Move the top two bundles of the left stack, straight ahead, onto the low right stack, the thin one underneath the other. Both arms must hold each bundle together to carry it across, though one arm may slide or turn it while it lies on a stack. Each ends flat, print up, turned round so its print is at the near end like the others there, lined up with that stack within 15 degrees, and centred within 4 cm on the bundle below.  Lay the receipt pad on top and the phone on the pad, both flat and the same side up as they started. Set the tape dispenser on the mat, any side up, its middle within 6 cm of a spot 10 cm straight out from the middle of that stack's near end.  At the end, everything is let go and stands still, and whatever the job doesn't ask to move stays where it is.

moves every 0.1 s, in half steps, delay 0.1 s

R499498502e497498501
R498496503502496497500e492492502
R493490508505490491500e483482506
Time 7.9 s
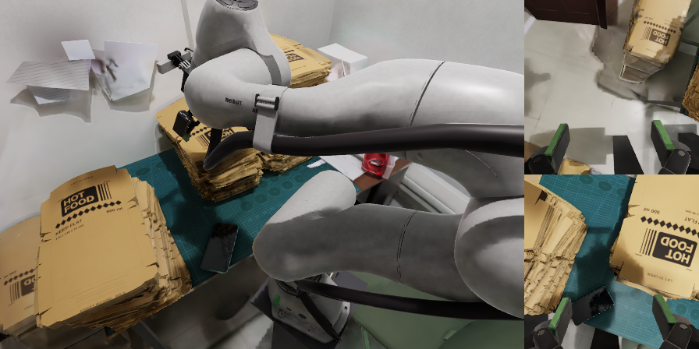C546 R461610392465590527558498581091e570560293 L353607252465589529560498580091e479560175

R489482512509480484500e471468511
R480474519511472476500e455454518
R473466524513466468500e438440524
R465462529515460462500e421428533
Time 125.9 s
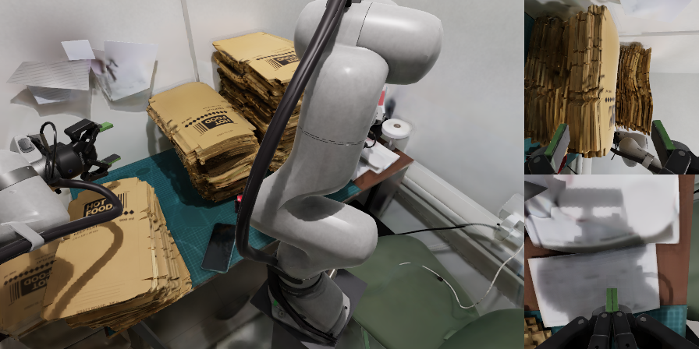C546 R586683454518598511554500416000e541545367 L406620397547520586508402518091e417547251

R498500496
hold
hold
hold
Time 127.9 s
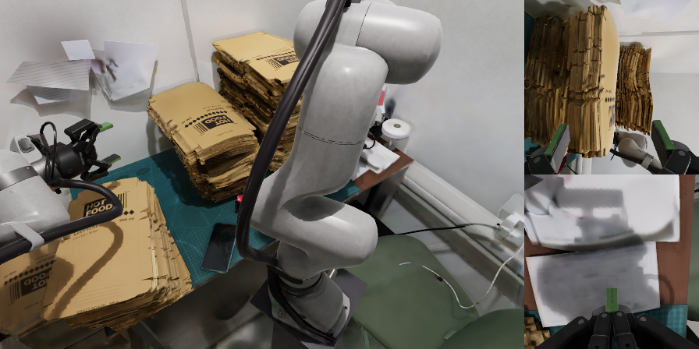C546 R586685453518598511554500416000e541545367 L406620397547520586508402518091e417547251

R506532510
R506532510
R506532513
R508532514
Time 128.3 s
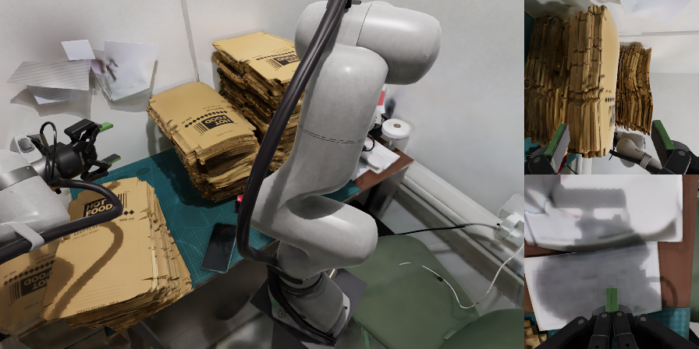C546 R586688453518598511554500416000e542546369 L406620397547520586508402518091e417547251

R510530515
R511530518
R511530518
R511528520
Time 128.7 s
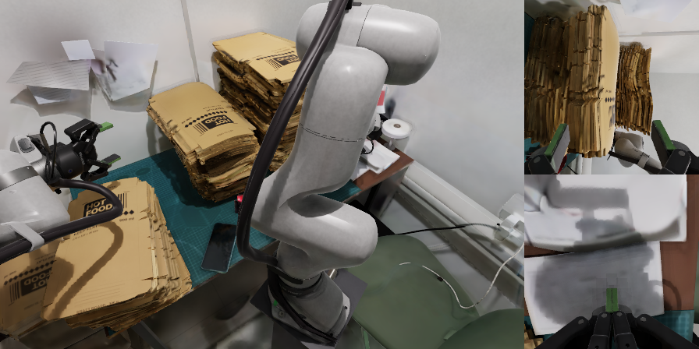C546 R586690453517598511554500416000e543548370 L406620397547520586508402518091e417547251

R510530519
R511532518
R511532518
R511532518
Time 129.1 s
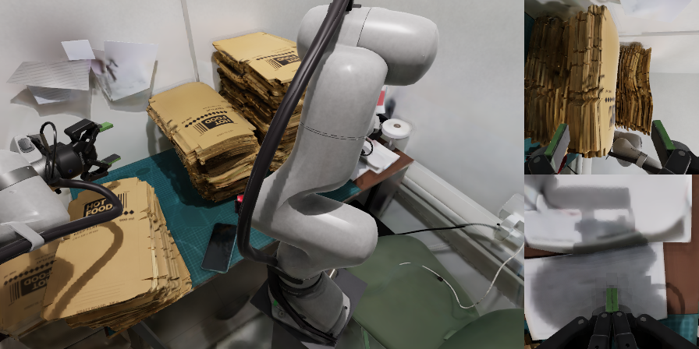C546 R586692453517598511554500416000e543549372 L406620397547520586508402518091e417547251

R511532518
R511530518
R511532518
R509532517
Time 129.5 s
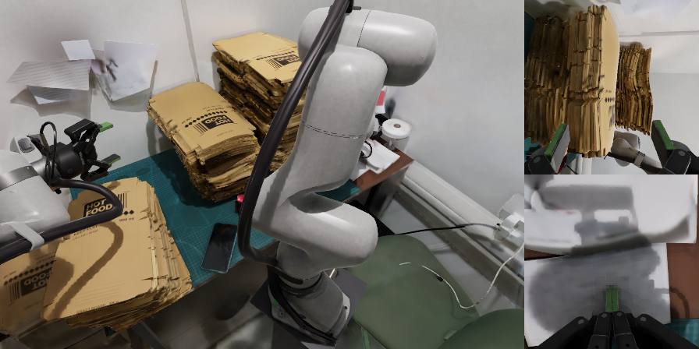C546 R586695454517598511554500416000e544550374 L406620397547520586508402518091e417547251

R510532515
R510532515
R510534515
R511532518
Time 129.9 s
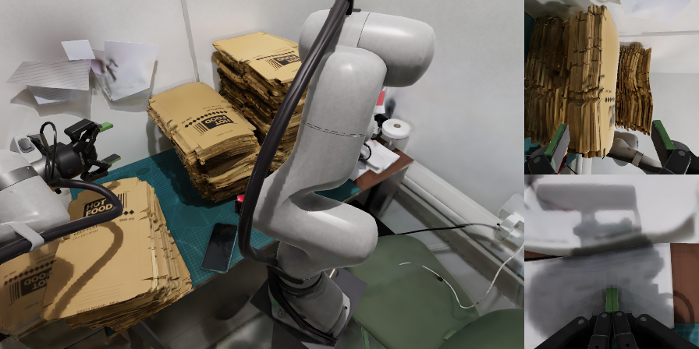C546 R586697453517598511554500416000e544551375 L406620397547520586508402518091e417547251

R511526518
R509526517
R510526515
R510526515
R510526515
R508526514
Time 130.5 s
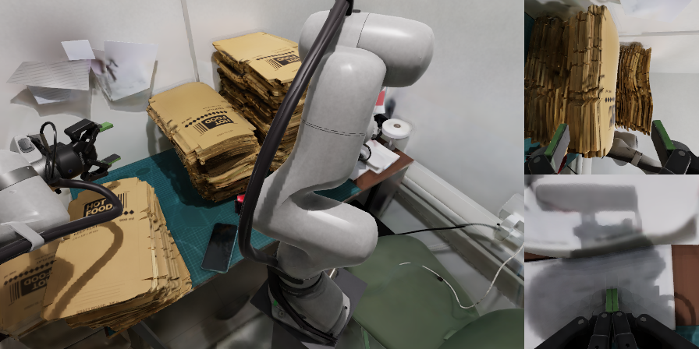C546 R587697454518598511554500416000e544551376 L406620397547520586508402518091e417547251

R507526511
R500500500
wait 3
R500504500
R500508500499502502500
R500510500
R500512500
R502514501
R502516501
R503518486
R507522472
R509524457
R513524441
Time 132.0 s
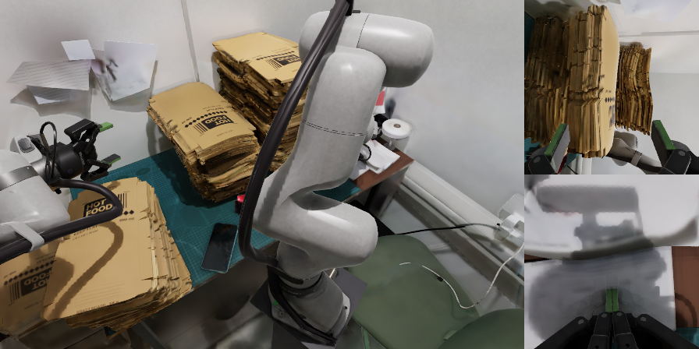C546 R587697454518598513554501416000e545551375 L406620397547520586508402518091e417547251

R518524428
R524522414492502502500
R527522407492502502500
R528520403491502504500
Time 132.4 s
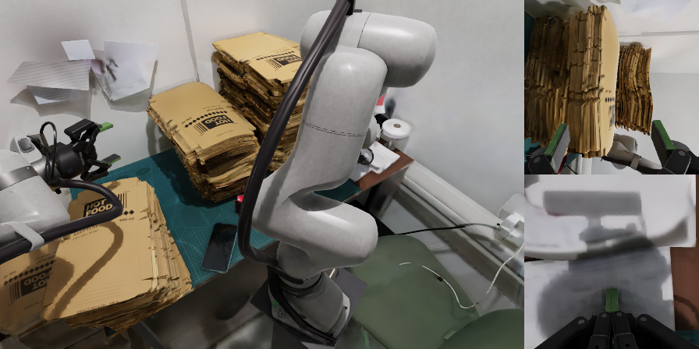C546 R590697451519597515554503416000e545551374 L406620397547520586508402518091e417547251

R525520404491500504500
R525522404491498504500
R524522405491498504500
R523524407491496504500
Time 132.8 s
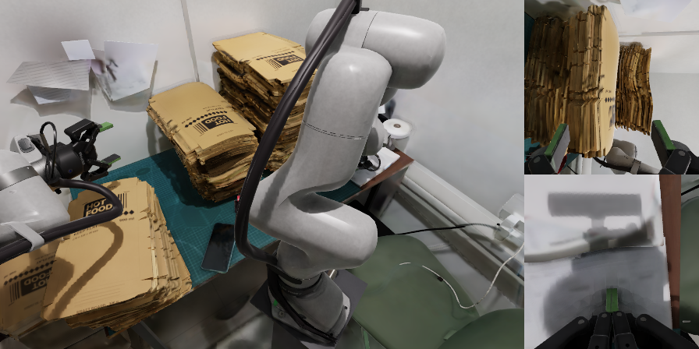C546 R594697443519597515552503415000e547549371 L406620397547520586508402518091e417547251

R515522421489496503500
R514524423489496503500
R513524425489496503500
R512522426490496506500
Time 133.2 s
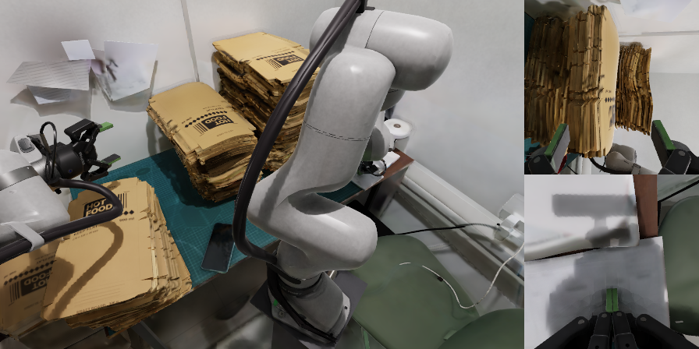C546 R597697438520597515552503415000e548549369 L406620397547520586508402518091e417547251

R509522432490496506500
R508522433490496506500
R504522436490496506500
R503524437491496504500
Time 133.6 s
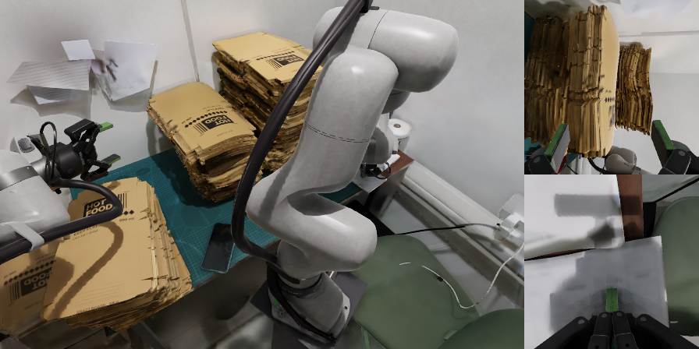C546 R599697435519597515552503415000e549548368 L406620397547520586508402518091e417547251

R503524437491496504500
R504522436491496504500
R503522437490496506500
R502522439488496505500
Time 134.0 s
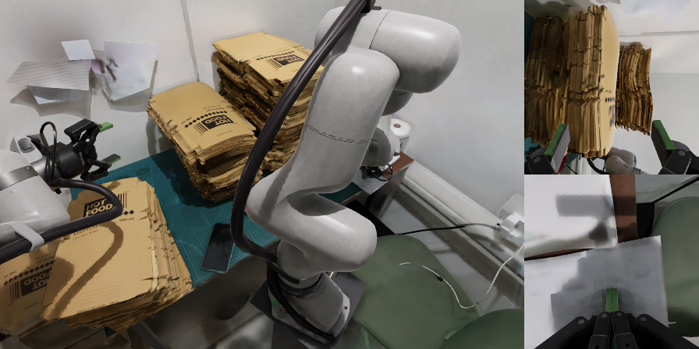C546 R600697434520597515552503415000e549548367 L406620397547520586508402518091e417547251

R499522444488498505500
R495522449490498506500
R496522451490496506500
R500500500500500500500
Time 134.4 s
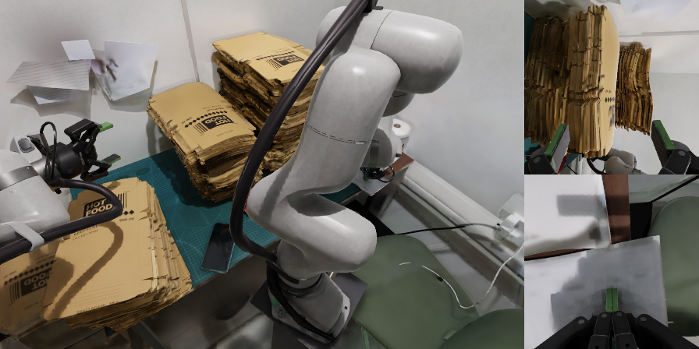C546 R600697433520597515552503415000e550547366 L406620397547520586508402518091e417547251

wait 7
R501472498502498504500
R504442498504498509500
R508436493508494518514
R515438486509492517506
R522442478512488523500
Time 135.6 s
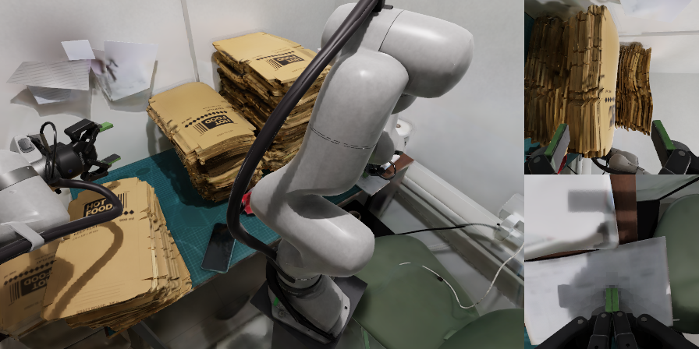C546 R600692435513597520552511415013e552546360 L406620397547520586508402518091e417547251

R520456472515484530500
R515462474519482536500
R519466479524480539509
R525468489526480540509
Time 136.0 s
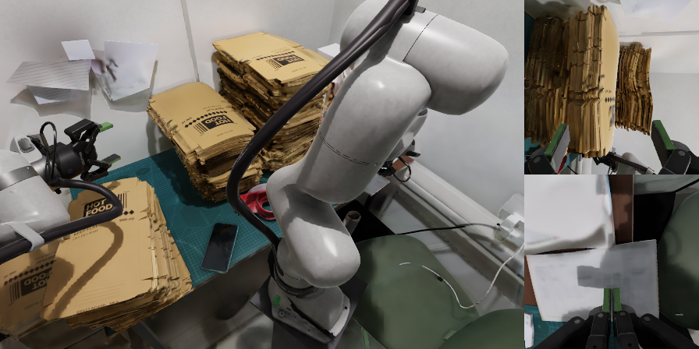C546 R603686430494596529555527421011e558545348 L406620397547520586508402518091e417547251

R527476497530482540513
R527482506534484540505
R527488509541486542510
R528492507542488543506e584548446
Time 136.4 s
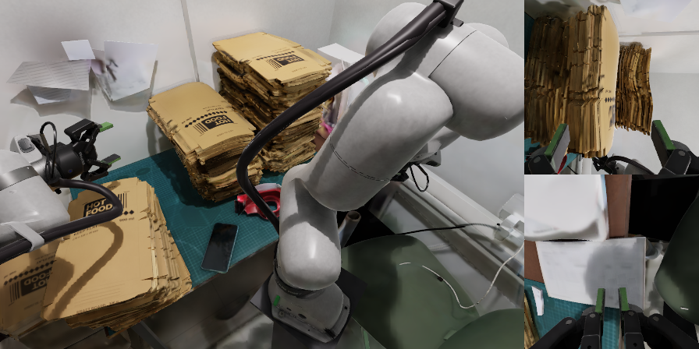C546 R606685426476590537553544428020e565547340 L406620397547520586508402518091e417547251

R534494501546490540512e583554451
R538496498548492537507
R540498495547496534513
R538498494545498530507
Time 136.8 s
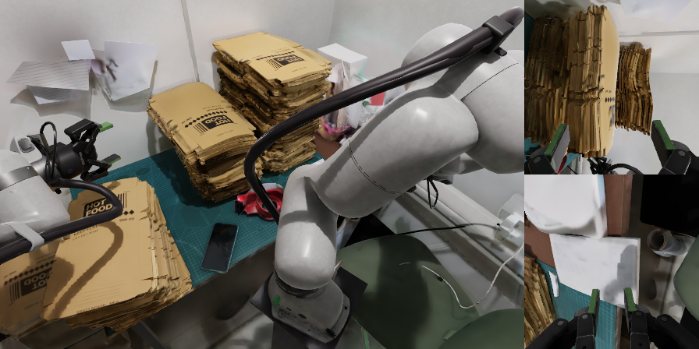C546 R609687422458576550545565439032e575553334 L406620397547520586508402518091e417547251

R536498498542500524507e556552470
R528492507534500517500e532532496
R525488509528500511507
R522484515524498507507
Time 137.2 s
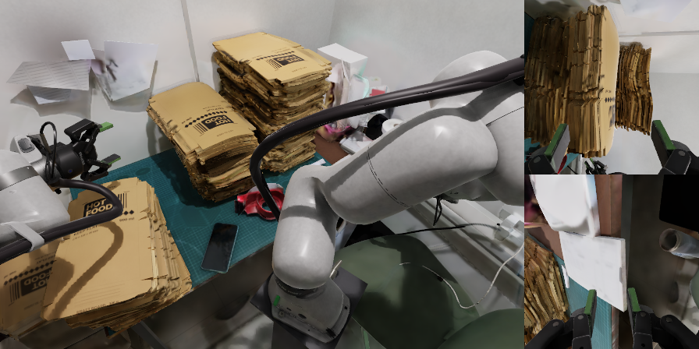C546 R613690418450562560536578448043e583560329 L406620397547520586508402518091e417547251

R520480514524498507506
R522484510526498508500e515518513
R525488505525500509500e517520514
R528492504526500508500
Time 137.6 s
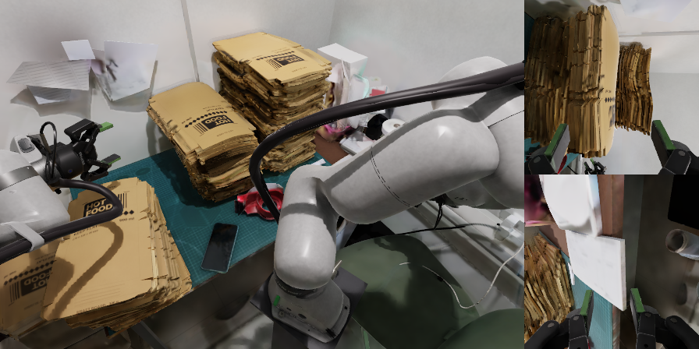C546 R614690417447556563532583454046e585562330 L406620397547520586508402518091e417547251

R524490511520500505500
R518486517520500502500
R515484518516502500500e507508508
R513482517514502499500e502504508
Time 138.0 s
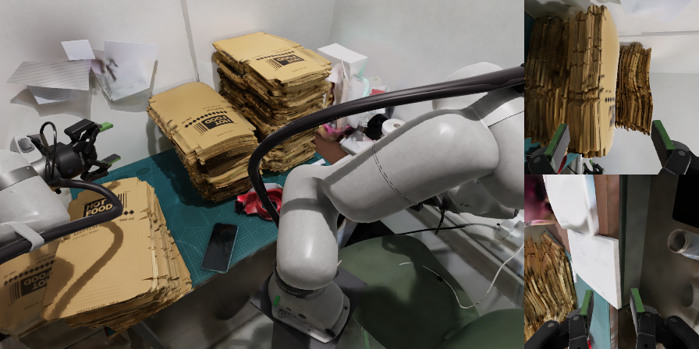C546 R615691417446553565530585456046e586564332 L406620397547520586508402518091e417547251

R514480515513500498500
R512478516513500498500
R512480511510500499500
R509488505507500500500
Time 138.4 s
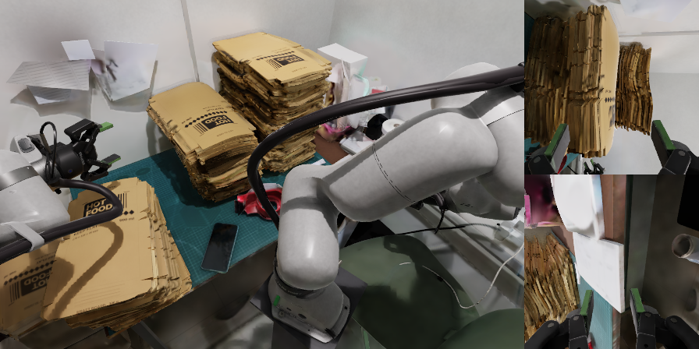C546 R616689418446551567530586459046e586564332 L406620397547520586508402518091e417547251

R504496500
hold
hold
hold
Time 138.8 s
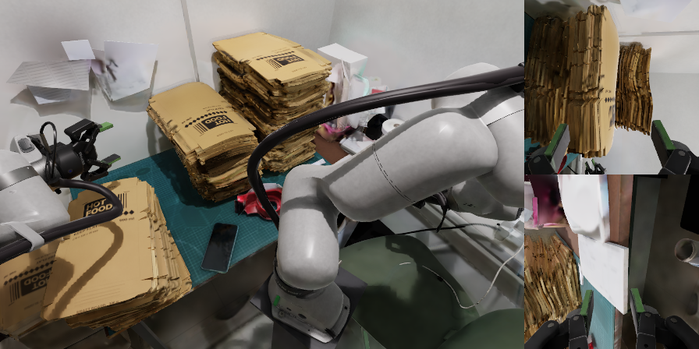C546 R617688418446550568531587461046e587565332 L406620397547520586508402518091e417547251

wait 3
R496512502513500510500
R494524506526500519500
R498534508535502527500
R503544506541504533500e574620480
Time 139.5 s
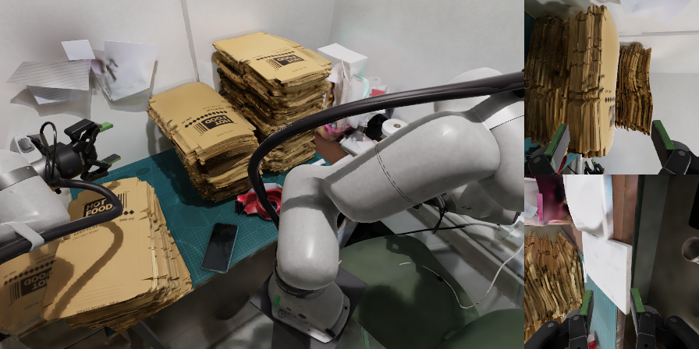C546 R614690419441537572523593471046e592572331 L406620397547520586508402518091e417547251

R507548508545504535500e573636484
R507548511545502535500
R497542530535500527500
R485534547526500519500
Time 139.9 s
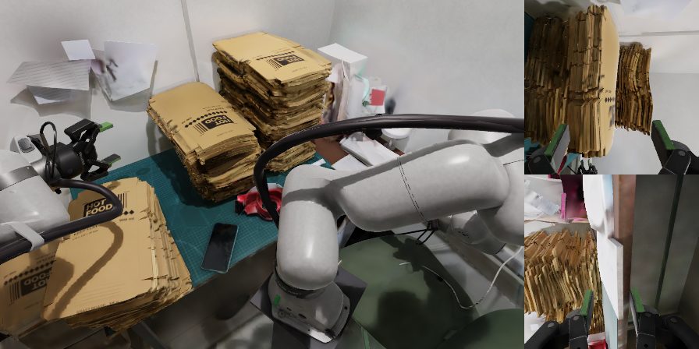C546 R613697420439511578506599491046e599587329 L406620397547520586508402518091e417547251

R473520559515500511500e516552532
R467506562506498506500e504518541
R474496545
R485492526
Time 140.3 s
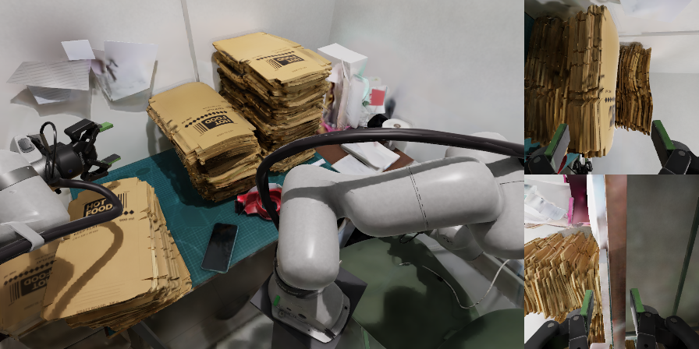C546 R608699428438503579502600497046e602595331 L406620397547520586508402518091e417547251

R496494507498498496460
R502496497497500498460
R502496492497500498460
R501494494497500498473
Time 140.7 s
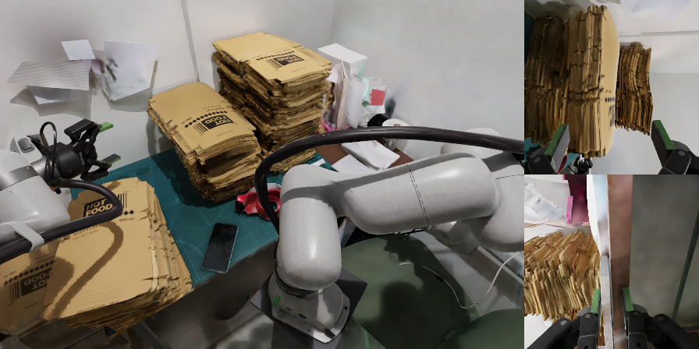C546 R609699429438503579502600497011e602595333 L406620397547520586508402518091e417547251

R499496497497500498489
R497500498497500498492
R493502500498500499492
R490502501498500499492
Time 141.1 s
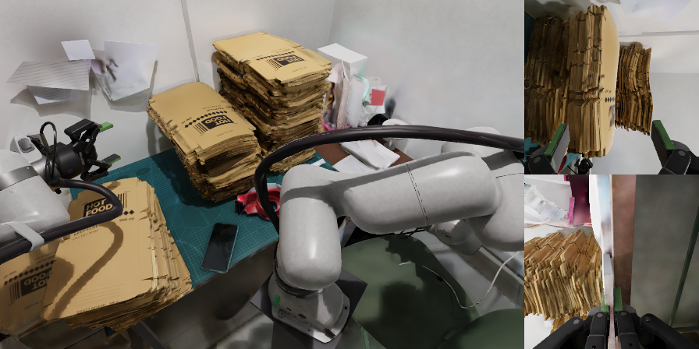C546 R609699428438504579503600497008e602594333 L406620397547520586508402518091e417547251

R492502502
R493502500
R495502501
R496502502
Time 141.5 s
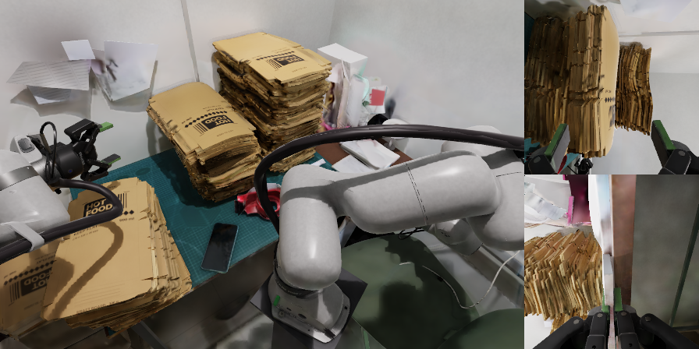C546 R609698428438505579503600496008e602593333 L406620397547520586508402518091e417547251

R494480499
R493456496
R492416493
R494378494
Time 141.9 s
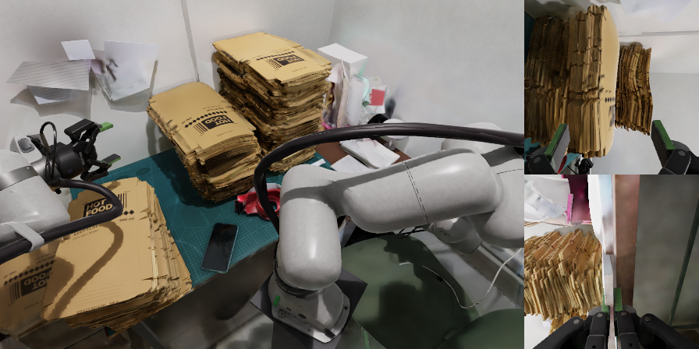C546 R607696428438506578504600495008e600589333 L406620397547520586508402518091e417547251

R500346493e446378497
R499330490e434368499
R497366489499500506492
R497412489499498506492
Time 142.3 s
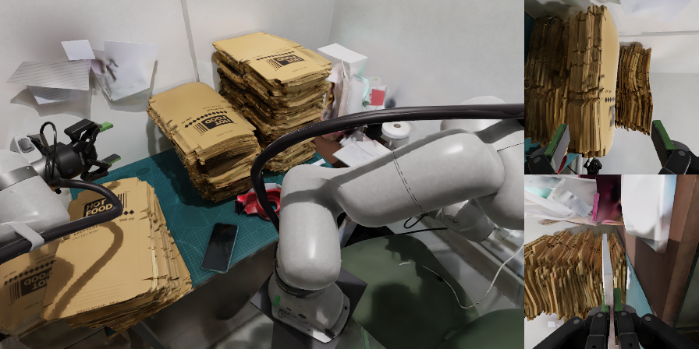C546 R607677429439508579507600496008e594576333 L406620397547520586508402518091e417547251

R498454492500500509492
R502476497503500511492
R505484499505502512492
R509484500505500512492
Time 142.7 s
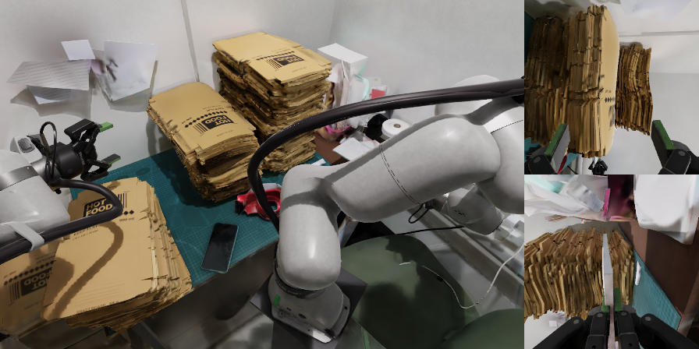C546 R606673427438509578506600494008e590569333 L406620397547520586508402518091e417547251

R511484501506500510492
R511488504505500507492
R512494507
R510498506
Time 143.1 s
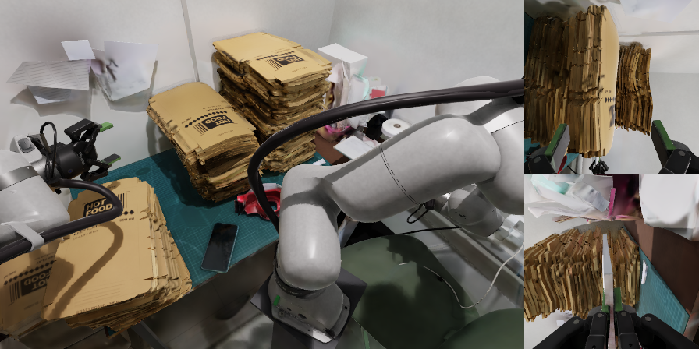C546 R606671427438505579503600495008e591570333 L406620397547520586508402518091e417547251

R507502504
R503502502
hold
hold
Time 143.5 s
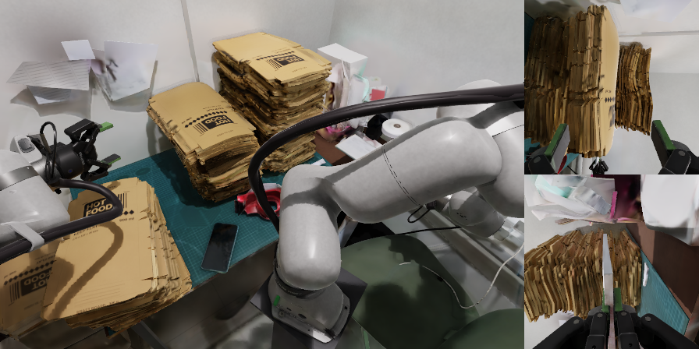C546 R607671428439504579502600496008e592571333 L406620397547520586508402518091e417547251

hold
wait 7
R474462485498492499492
R450422474498484499492
R427390463497476498492
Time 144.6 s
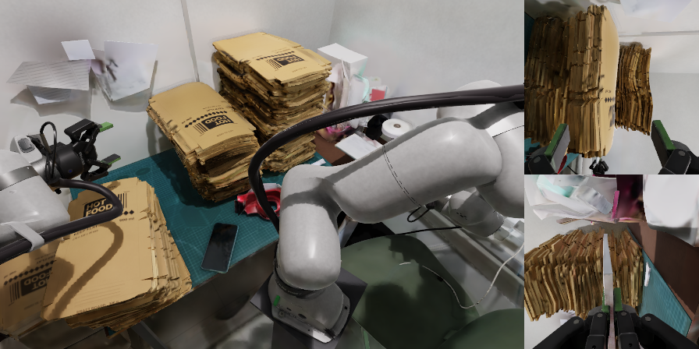C546 R605666427435502576501600499008e589567333 L406620397547520586508402518091e417547251

R412372452496472495492
R402370446494472494492e390382515
R397374443492474493492e381386519
R387388440492474493492
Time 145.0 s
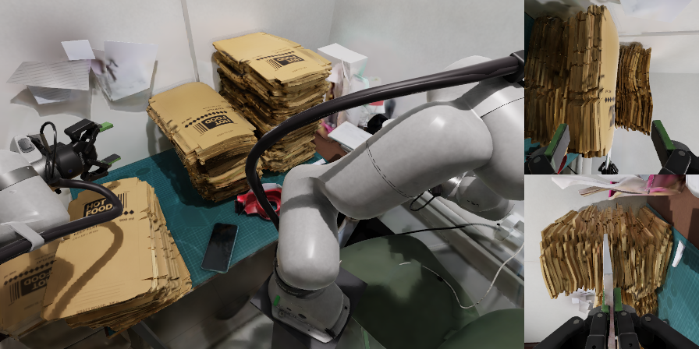C546 R595648422426500567501600500008e580558333 L406620397547520586508402518091e417547251

R380400441491474492492
R384424445492476493492
R391444449492480493492
R397456455494482494492
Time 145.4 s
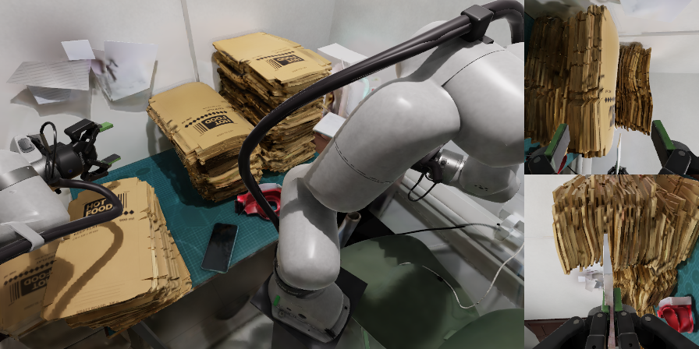C546 R580633415418502557502600499008e566547335 L406620397547520586508402518091e417547251

R425474466496488495492
R425476466498488496492
R421474464499486495492
R411470458500484496492
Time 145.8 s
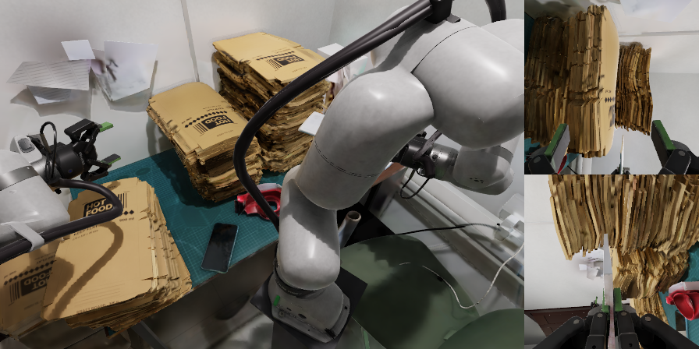C546 R569629410414502551501600497008e557541336 L406620397547520586508402518091e417547251

R427476467500486493492
R424476468500488491492
R417474469503486490492
R405472464503486490492
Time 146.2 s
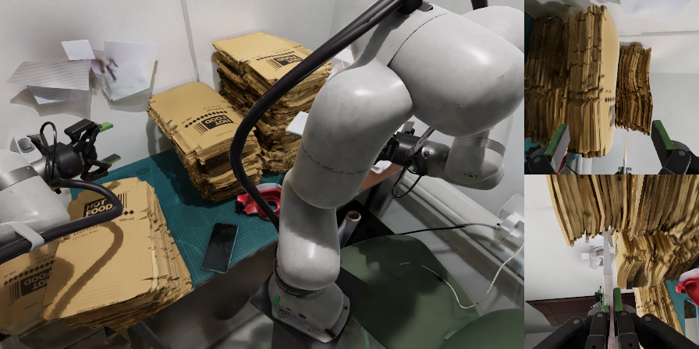C546 R558624406410501544500600496008e548538337 L406620397547520586508402518091e417547251

R422480472503488490492
R415484479504490489492
R409486485504490489492
R398486490505492491492
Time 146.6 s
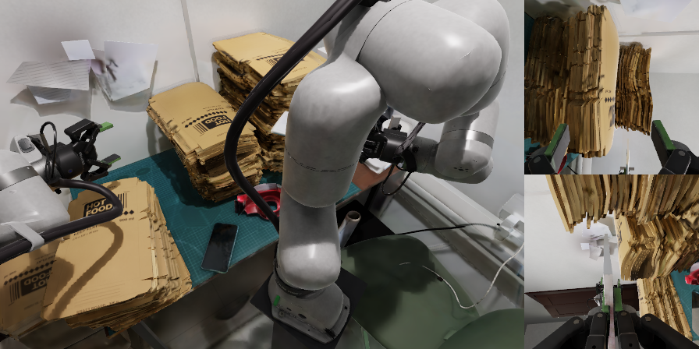C546 R548621404408502539501600496008e539536338 L406620397547520586508402518091e417547251

R418488495505494491492
R417492508507500492492
R415492520507502492492
R405494526508504493492e400496489
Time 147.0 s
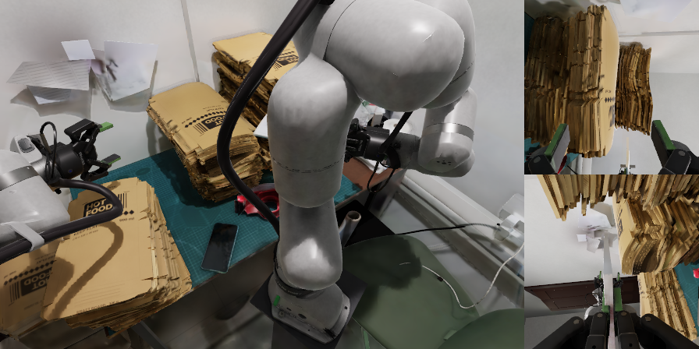C546 R535620404406503535501600495008e529535339 L406620397547520586508402518091e417547251

R422496520508502493492e416498486
R418498522508504491492
R420502528506506490492
R414504534505508491492
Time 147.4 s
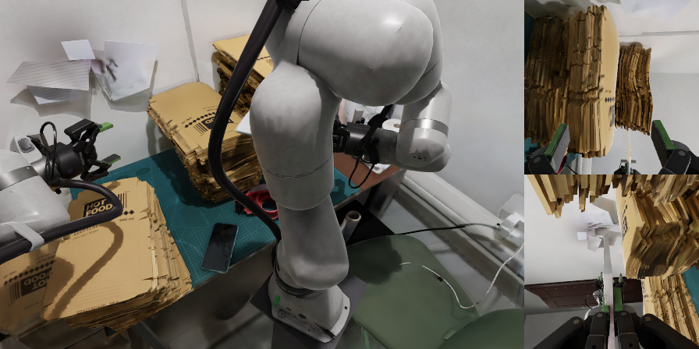C546 R523619408406501534500600497008e520535339 L406620397547520586508402518091e417547251

R431506525503506490492
R428508526503506490492
R423506530503506490492
R416506535502508492492
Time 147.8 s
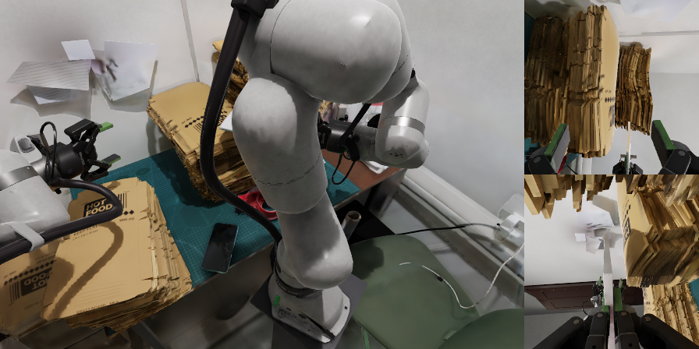C546 R514620411406501534501600498008e512535338 L406620397547520586508402518091e417547251

R430506527500506491492
R429512524499506490492e425514462
R427516527500506491492e433514460
R422518532502506492492
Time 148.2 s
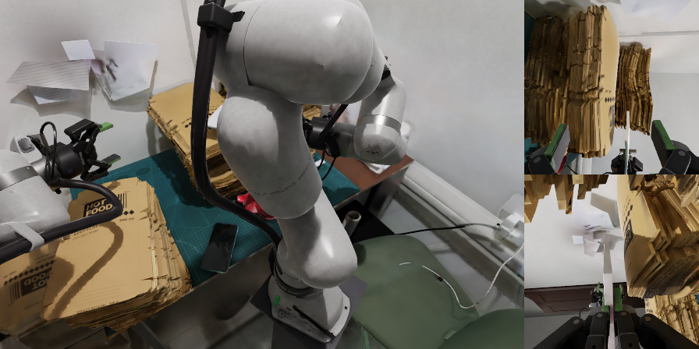C546 R502621415406502535502600497008e505536336 L406620397547520586508402518091e417547251

R433528524502504492492
R451536518501504494492
R471544514501506494492
R483546513505508496492
